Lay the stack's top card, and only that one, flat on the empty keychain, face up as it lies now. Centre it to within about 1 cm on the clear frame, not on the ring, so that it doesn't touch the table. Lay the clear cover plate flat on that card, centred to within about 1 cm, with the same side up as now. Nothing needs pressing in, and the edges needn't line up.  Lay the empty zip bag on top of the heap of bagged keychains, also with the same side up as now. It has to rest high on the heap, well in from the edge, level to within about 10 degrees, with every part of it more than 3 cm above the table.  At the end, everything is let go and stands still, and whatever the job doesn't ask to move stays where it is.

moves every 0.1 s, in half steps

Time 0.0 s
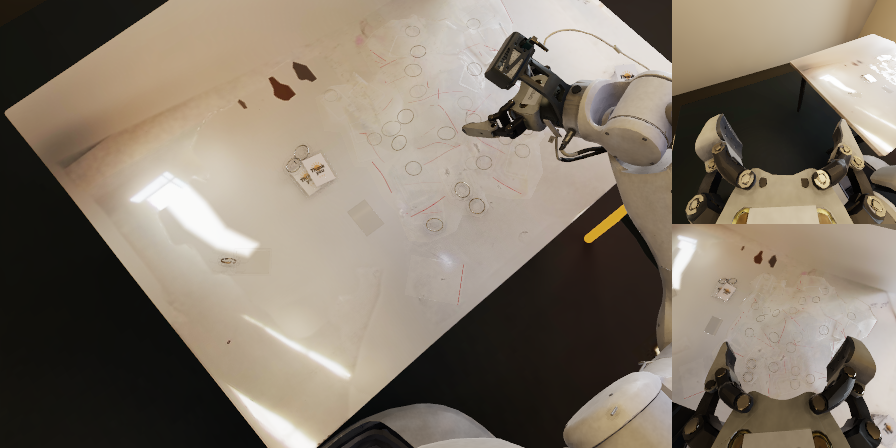C572 R555725376432558545553498585127e628726286 L389684225477526594597501524126e450728147

R515506506496510494491
R527512512492518488491
R546516519490522486480
R559520524489526483485e533456504
R550518521490520488491e536454501
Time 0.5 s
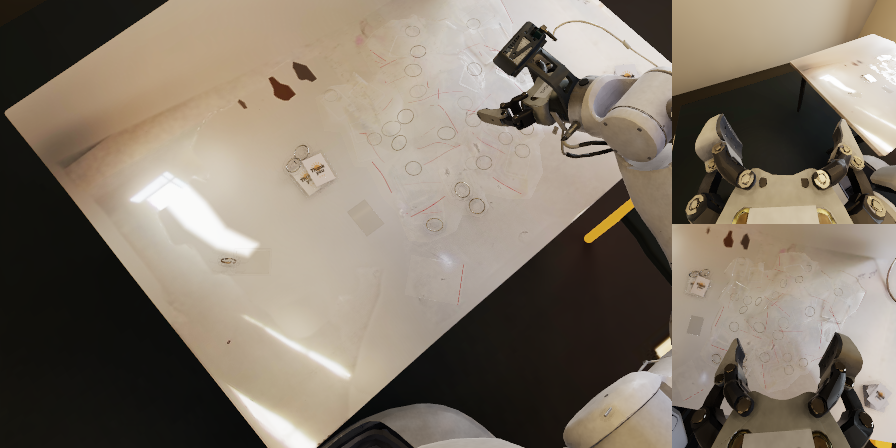C572 R564729380446568550567498574106e631722287 L389684225477526594597501524126e450728147

R553520519490518488485
R564524524487520489486
R567520527489522490491
R566520529489522490485e521456508
R567522527486522491486e523448508
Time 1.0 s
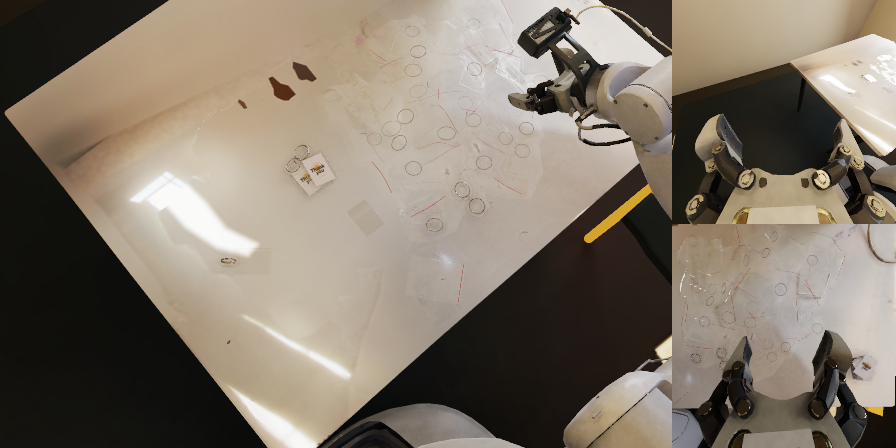C572 R579734386461577551579499562084e635714288 L389684225477526594597501524126e450728147

R569522526485522488491
R568522525484522490485
R567522527484522490486
R565522526486522493491
R566520524486522493485
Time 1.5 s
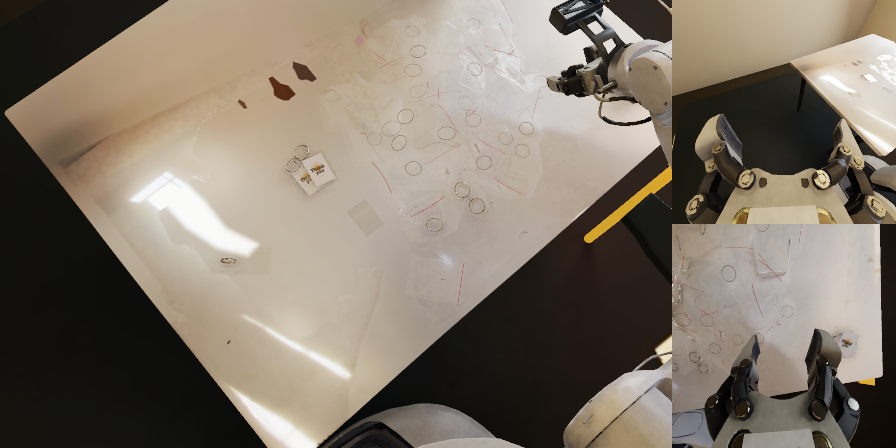C572 R595739392477585547589499546063e637703292 L389684225477526594597501524126e450728147

R568522525483522494486e503438520
R567520527486522493491e502428524
R573522527484524492494
R573528523481524493500
R576524526484522492500
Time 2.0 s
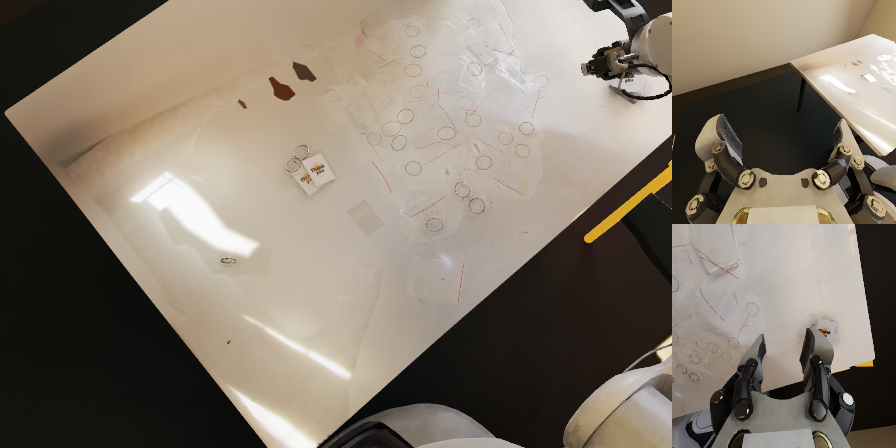C572 R610744399487592537596502528048e635686299 L389684225477526594597501524126e450728147

R573526523484520490500
R566524518486518493500
R555522514488516493500
R545518512491514495500
R534512512493510495500
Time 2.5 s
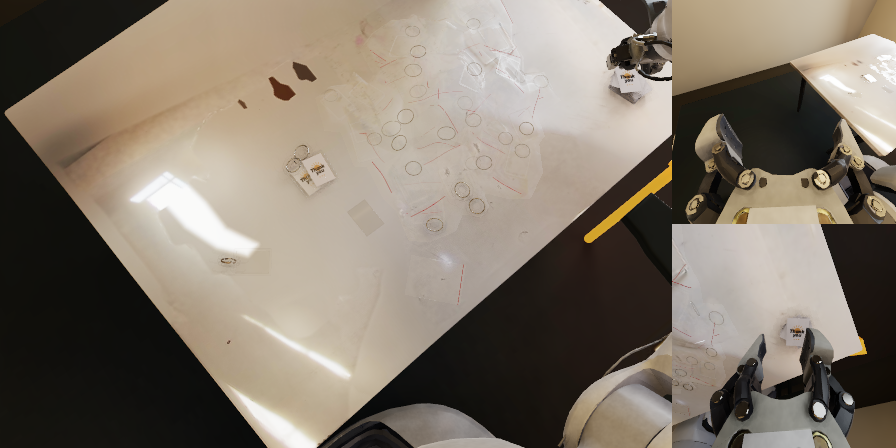C572 R622748403495596529599501515048e626675307 L389684225477526594597501524126e450728147

R523508508495506496500
R517506506494506498500
R513506505494508500500
R518506504494508498500
R518508504494508498500
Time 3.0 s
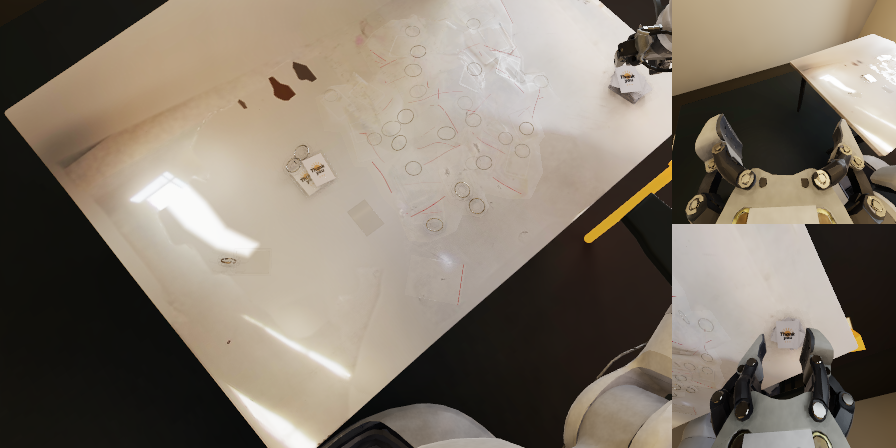C572 R626750404497597525600501509048e620676312 L389684225477526594597501524126e450728147

R517506506496508499500
R515506506494508498500
R509504503
R506502502
hold
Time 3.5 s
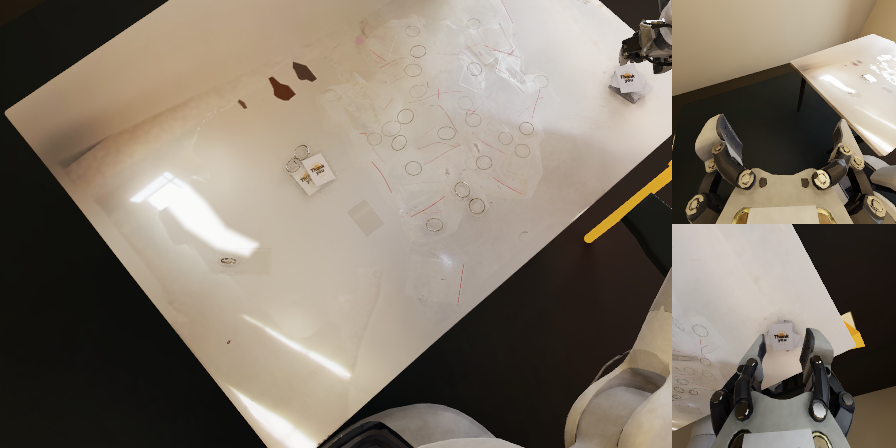C572 R628751405499598522600500505048e613679316 L389684225477526594597501524126e450728147

hold
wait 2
R497514501500492500500
R494526504500486500500
R494530504500492500500
R497526503
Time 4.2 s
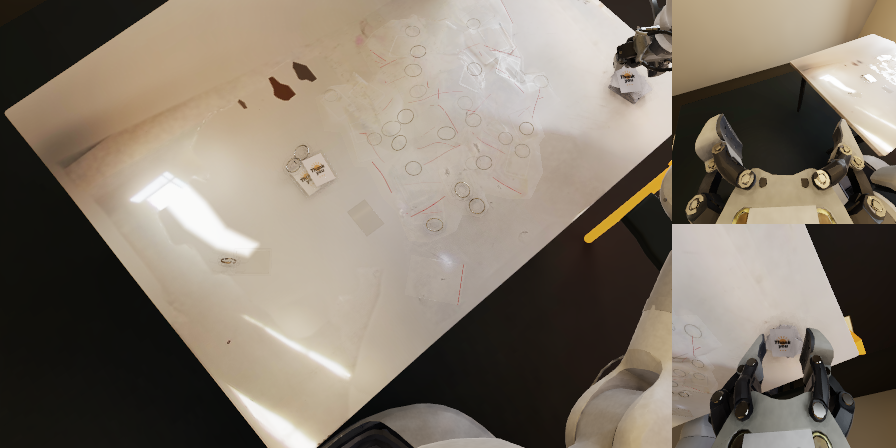C572 R628755406497598522599500510048e611681317 L389684225477526594597501524126e450728147

R497520501
R497512501
R497506503502498501494
R497502503502498501494
R498500499500500500488
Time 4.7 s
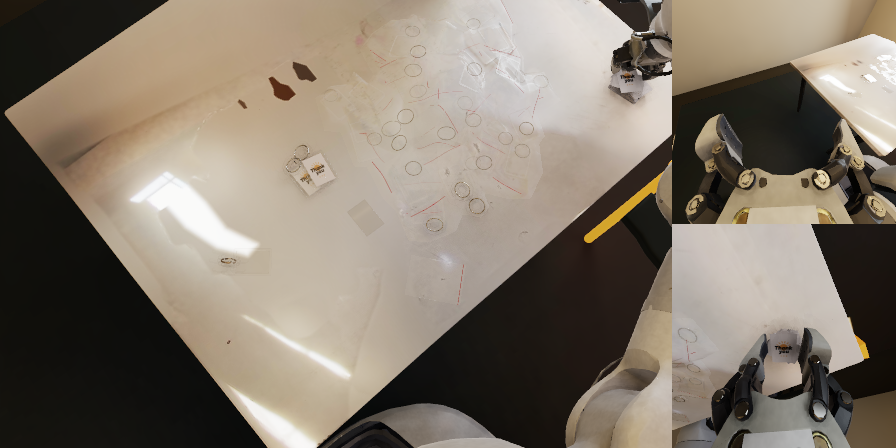C572 R627757406497598522599500511042e611683317 L389684225477526594597501524126e450728147

R500500500500500500488
R500500500500500500488
R500500500500500500488
R500500500500500500488
R500500500500500500489
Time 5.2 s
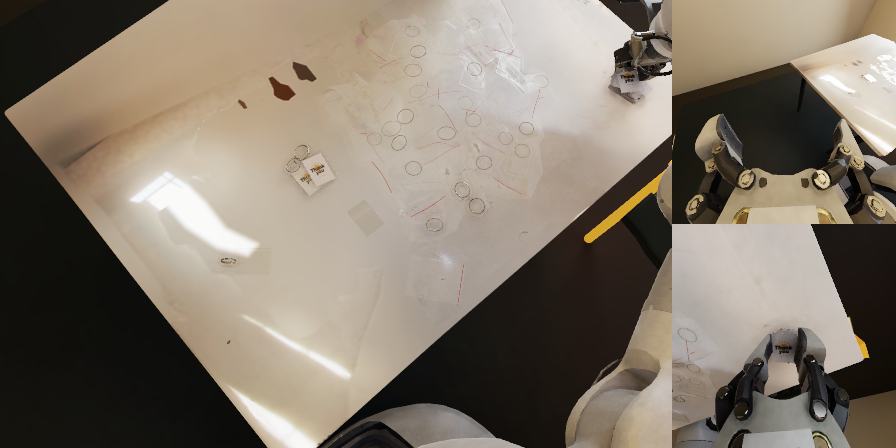C572 R627757406497598522599500511030e611682317 L389684225477526594597501524126e450728147

R500500500500500500494
R500500500500500500494
R500492500500500500494
R500484500500500500504
R500470500
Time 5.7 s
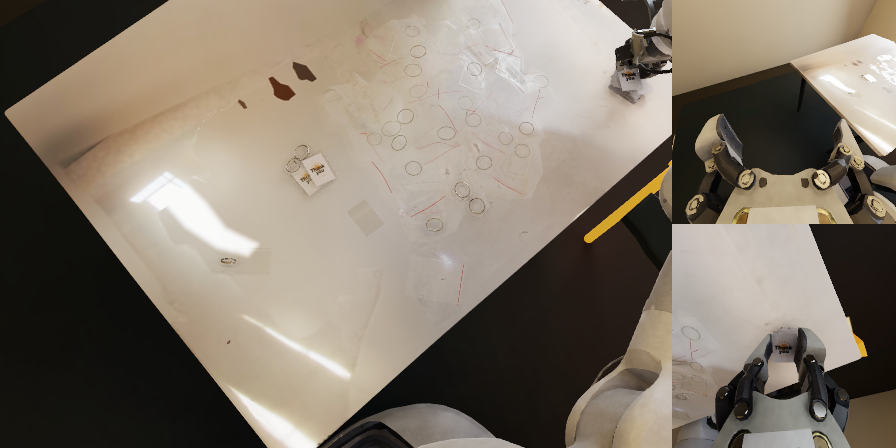C572 R627755406498598522599500511030e612681316 L389684225477526594597501524126e450728147

R502460501
R499470502
R499488502
hold
hold
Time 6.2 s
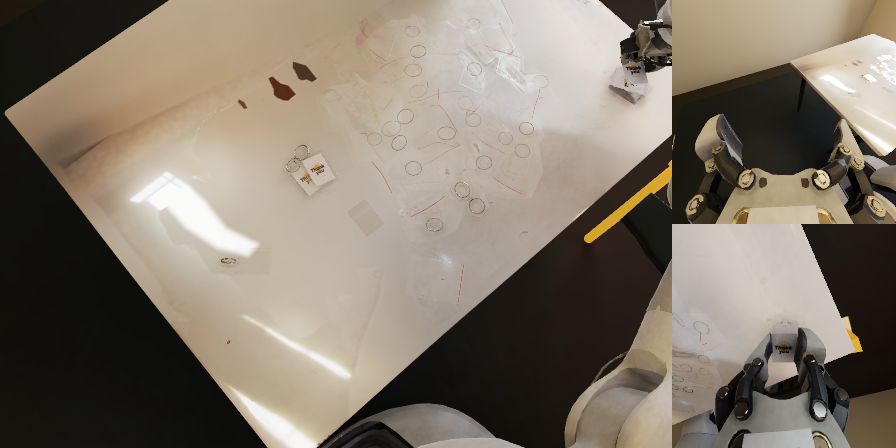C572 R627751406497598522599500511030e613679315 L389684225477526594597501524126e450728147

hold
R486498493500494500500
R471494485500488500500
R447488476501482503500
R432486471501482503500
R435488474500484504500
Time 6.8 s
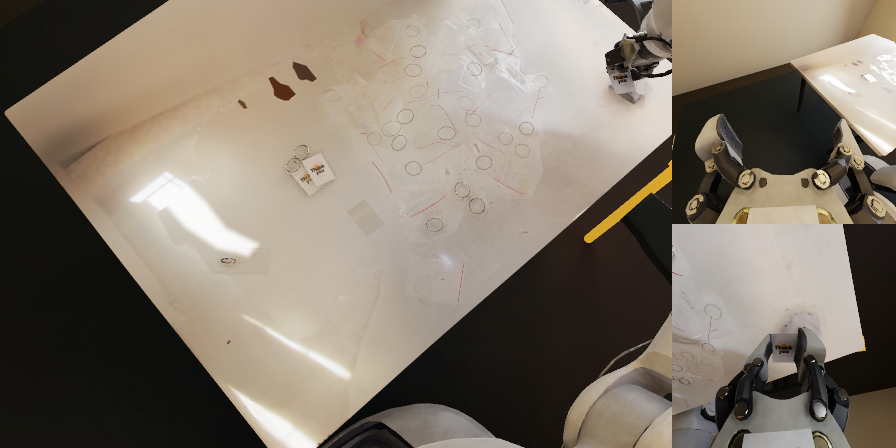C572 R618749401496598521598499521030e622674310 L389684225477526594597501524126e450728147

R437488475500486504500
R436488470501486503500
R427488467501484503500
R452492480501490503500
R454494479499490502500
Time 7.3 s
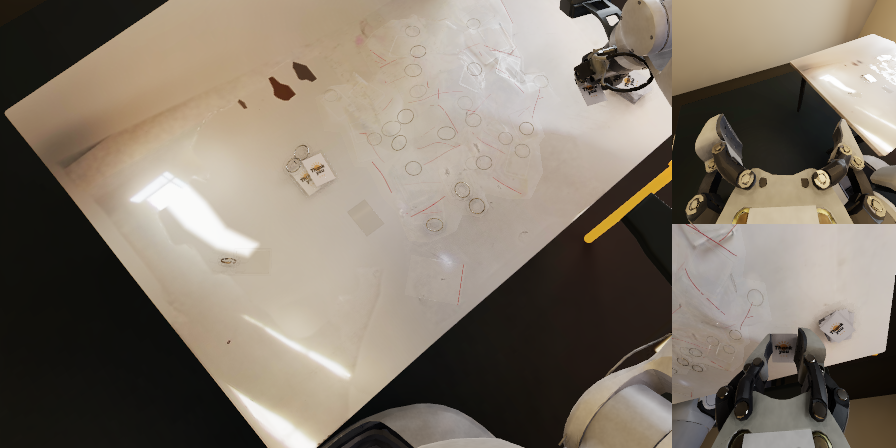C572 R605747394493597521595500531030e628674306 L389684225477526594597501524126e450728147

R446496472500488500500
R430492465500484500500
R455494477499490502500
R455496477499490502500
R446498472500488500500e501488496
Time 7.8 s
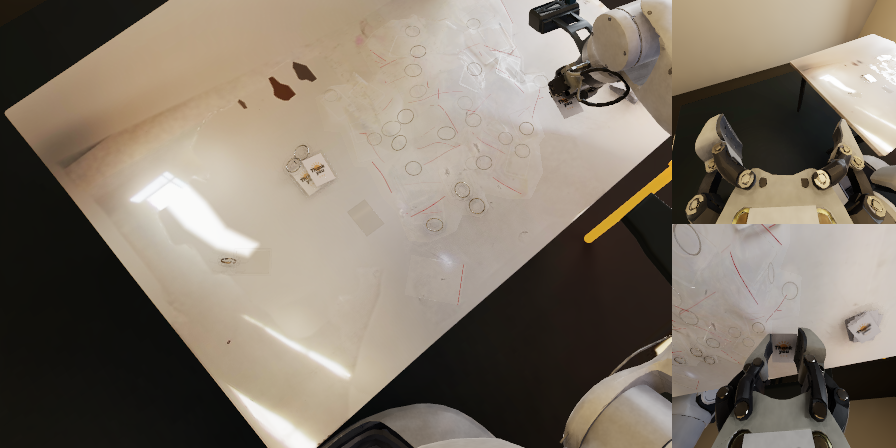C572 R592747387491598520592500540030e629674304 L389684225477526594597501524126e450728147

R430494465500484500500e498482499
R458494480500490500500
R456496480502490501500
R444496473502488501500
R430496464500484500500
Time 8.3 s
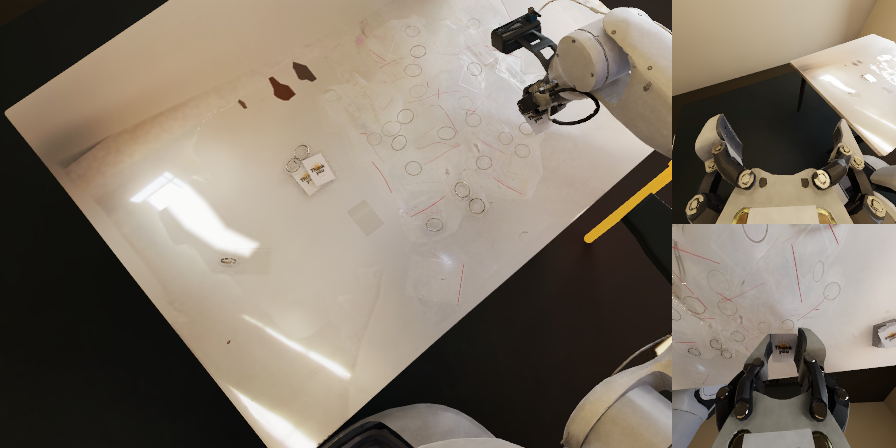C572 R579746380489598519587500549030e629672304 L389684225477526594597501524126e450728147

R456494480500490500500
R456496480500490500500
R444498473500488500500
R430498465500484500500
R457498478500490500500
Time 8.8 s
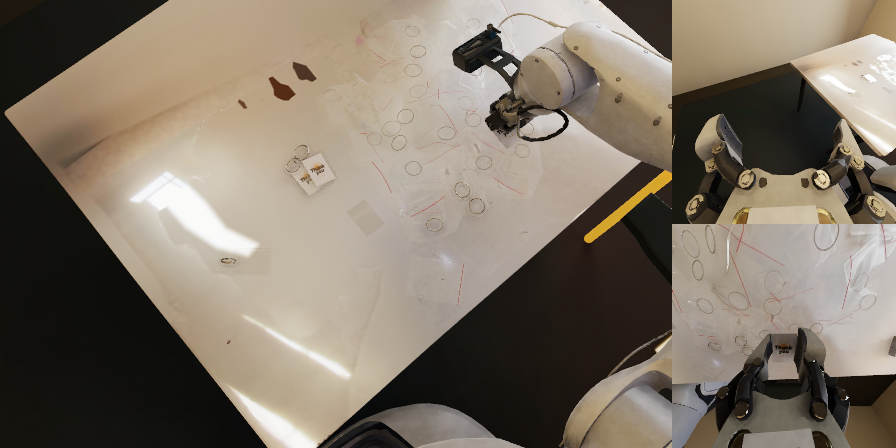C572 R566745374487598518582500558030e626668306 L389684225477526594597501524126e450728147

R457500478500490500500
R444500473500488500500
R430498464500484500500
R457500478500490500500
R457500478500490500500
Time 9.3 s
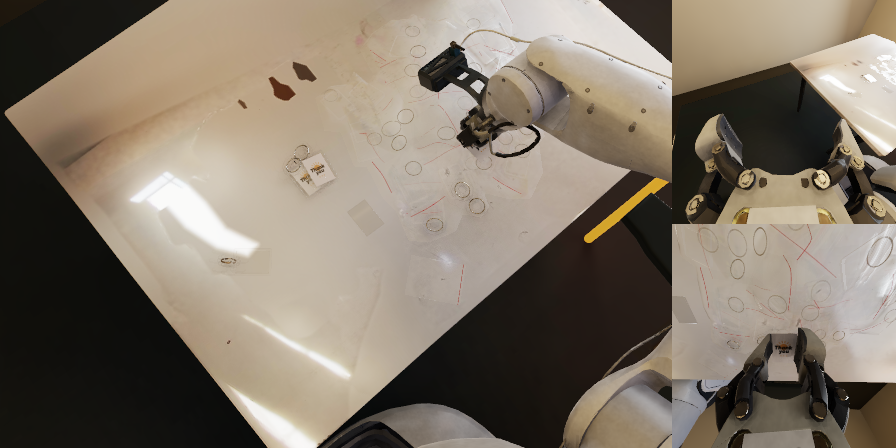C572 R554745368485598516576500565030e622665308 L389684225477526594597501524126e450728147

R445500471500488500500
R428500463500484500500
R455502477500490500500
R457502478500490500500
R445502471500488500500
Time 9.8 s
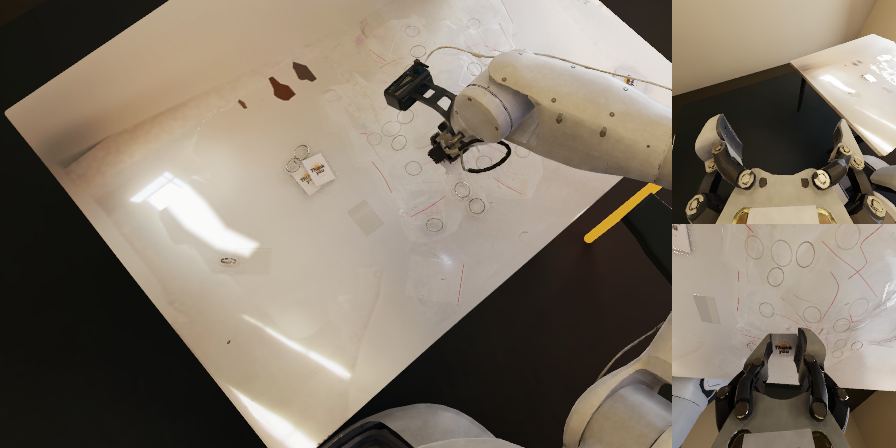C572 R542745361484598515570501572030e615662311 L389684225477526594597501524126e450728147

R430502464500484500500
R457502478500490500500
R457502478500490500500
R443504470500488500500
R428504463500484500500
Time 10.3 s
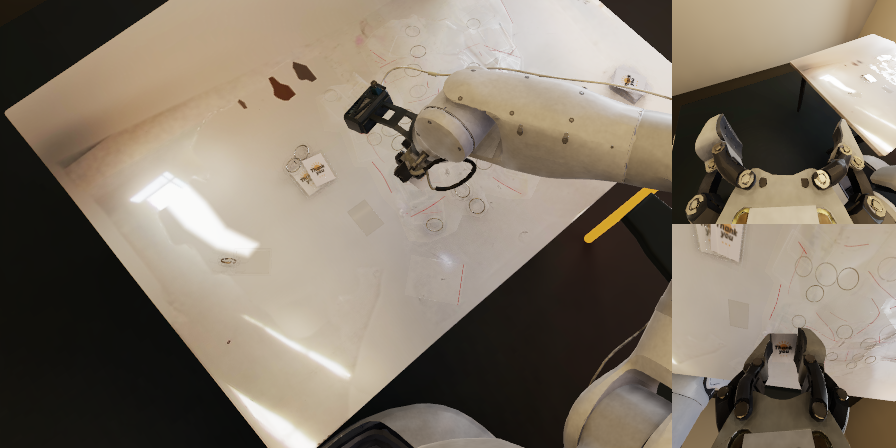C572 R528746354482597513562500579030e607659314 L389684225477526594597501524126e450728147

R458504476500490500500
R457504478500490500500
R445504471500488500500
R430504464500484500500
R456502480500490500500
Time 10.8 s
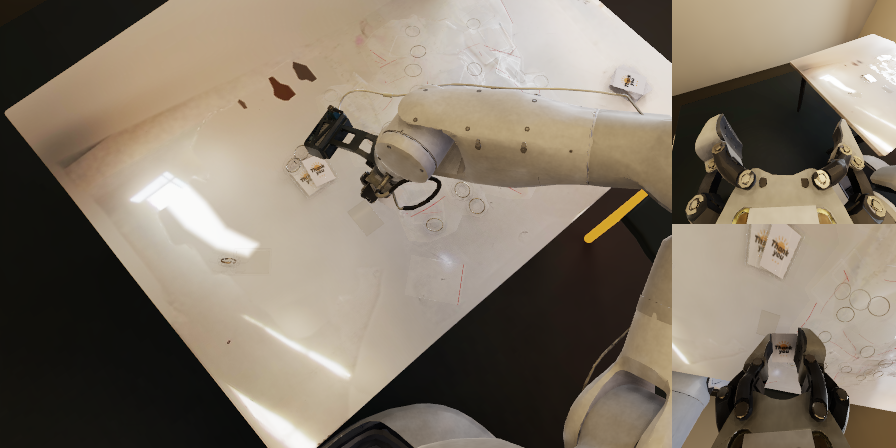C572 R516747347481598512553500585030e597657316 L389684225477526594597501524126e450728147

R454504479500490500500
R442506472500488500500
R428506463500486500500
R457504478500492500500
R457504478500490500500
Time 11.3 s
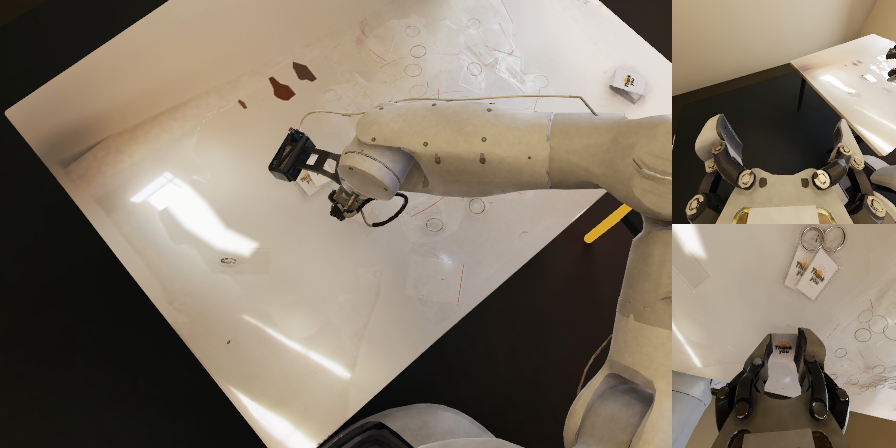C572 R504748341481598510546500589030e586656317 L389684225477526594597501524126e450728147

R444506473500488500500
R428508463499484502500
R455506477499490502500
R455506477500492500500
R442508472500488500500
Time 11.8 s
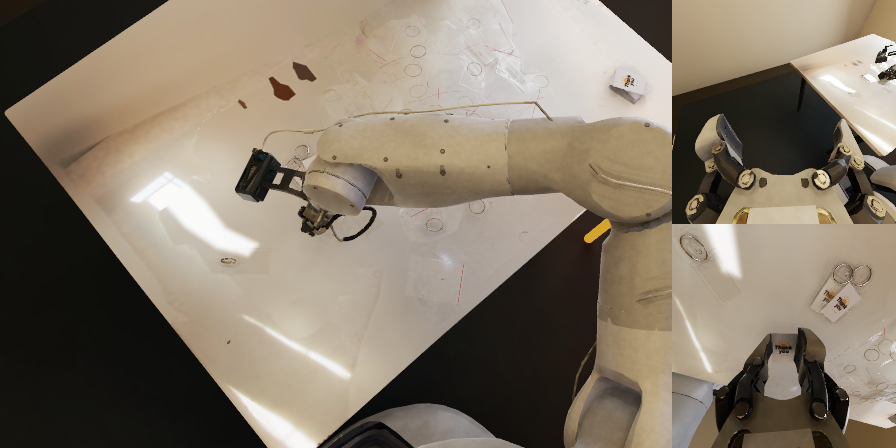C572 R492749335480598509537500593030e576657317 L389684225477526594597501524126e450728147

R429510461499484502500
R455508477499492502500
R459508478500492500500
R455508477500490500500
R451510471498488499500
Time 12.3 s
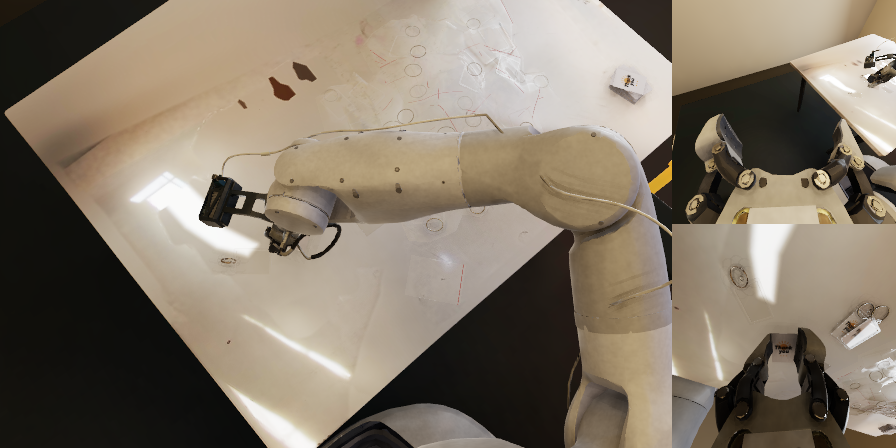C572 R480751329479598507528499596030e565658316 L389684225477526594597501524126e450728147

R461508479498492499500
R468506482499494502500
R479504488
R483504489500496500500
R482504491500494500500
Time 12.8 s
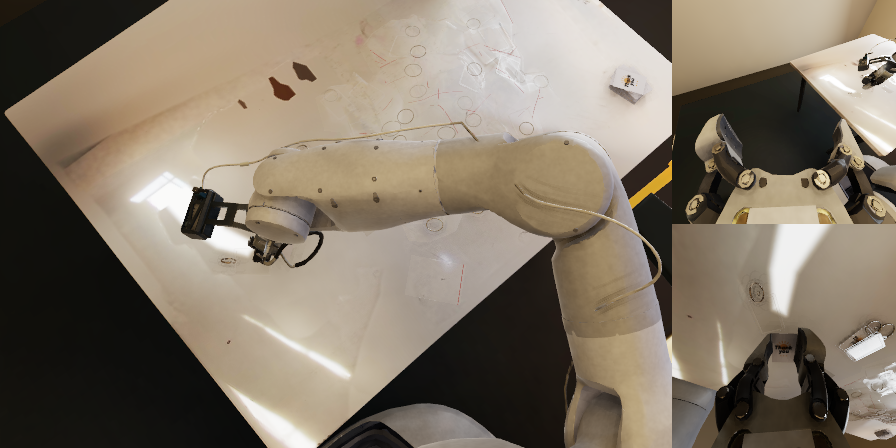C572 R474753326479598506524500597030e559660315 L389684225477526594597501524126e450728147

R483504489498494499500
R484504492498496499500e480492491
R483504489499496502500e479490488
R485504494502494501500
R491502497
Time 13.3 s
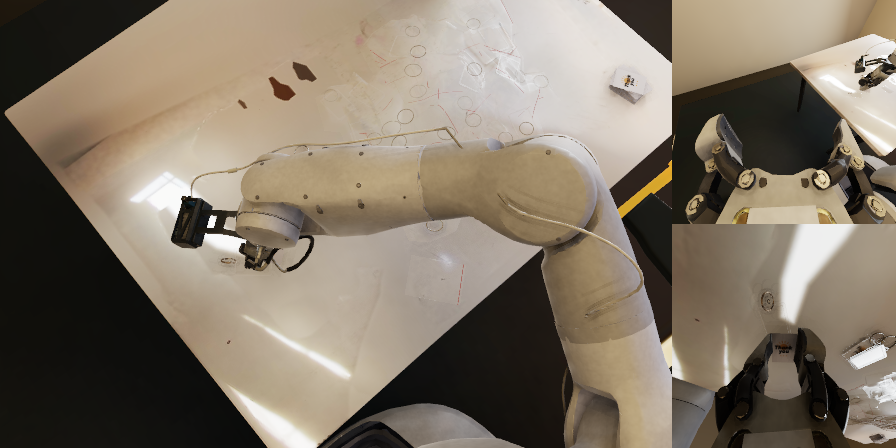C572 R471753324478597504520500598030e555659313 L389684225477526594597501524126e450728147

R492500497
hold
hold
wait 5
R485506494
R474510490500498500500
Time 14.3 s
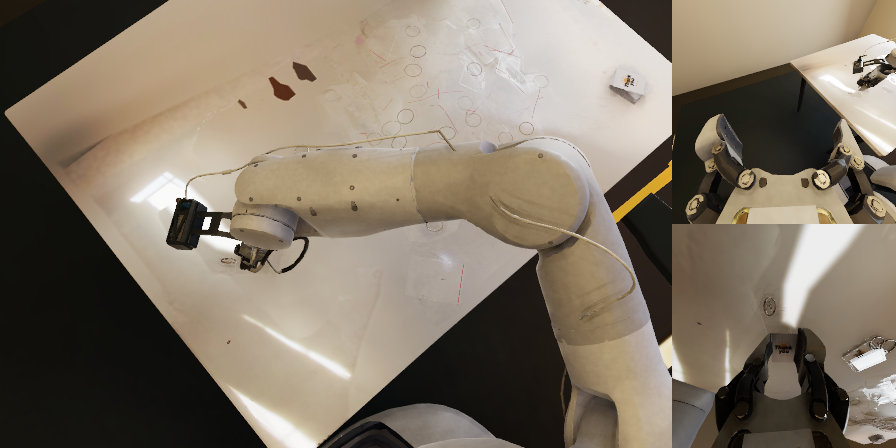C572 R468754323478598504519500598030e553660313 L389684225477526594597501524126e450728147

R472512490
R481508493
R491510497
R496514499500498500500e488494491
R497516501e486494491
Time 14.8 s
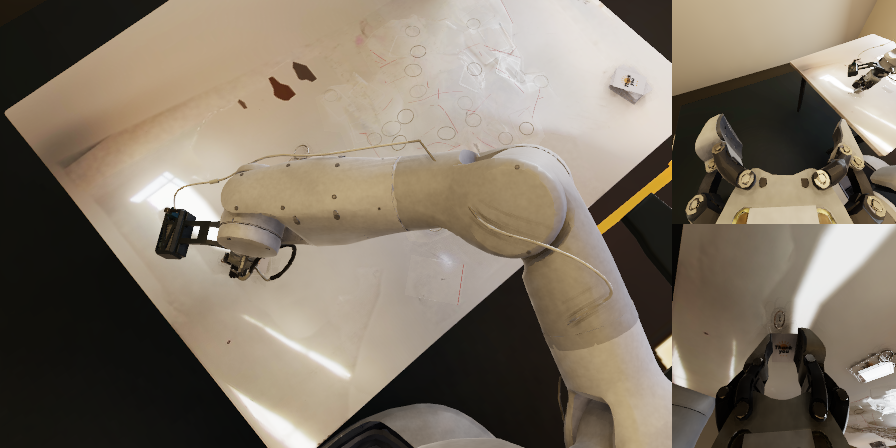C572 R465757321478598503518501598030e549662311 L389684225477526594597501524126e450728147

R500514506
R500514506
R500512500
R502510501
R499506502e492492493
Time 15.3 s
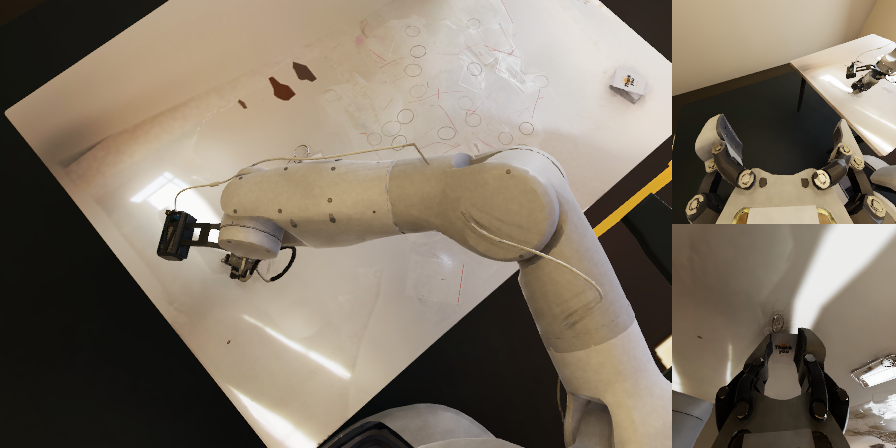C572 R465760321478598503518501598030e548662311 L389684225477526594597501524126e450728147

R501506503500498500514e493490491
R502500505502498501513
R502498507502500501509
hold
hold
